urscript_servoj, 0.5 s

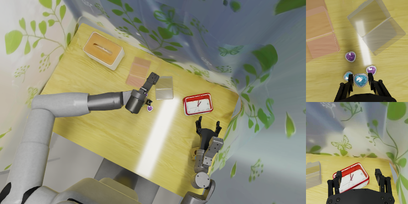R joints -22 9 4 -119 9 25 8, 466 -229 208, 95 15 -28, 16 -99 -1, 72. L joints -61 28 80 -88 -134 32 74, 452 82 96, 25 -2 -97, -8 -100 0, 33. Camera 308 -30 1096, 14 7 -99, 43 -90 0
servoj([-0.3822, 0.1651, 0.0648, -2.0770, 0.1504, 0.4347, 0.1316]) # right
rq_move(0) # right
servoj([-1.0567, 0.4937, 1.3999, -1.5393, -2.3382, 0.5622, 1.2858]) # left
rq_move(139) # left

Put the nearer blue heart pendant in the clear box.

servoj([-1.1088, 0.2306, 1.4085, -1.1910, -2.3660, 0.4156, 1.3068]) # left
rq_move(165) # left
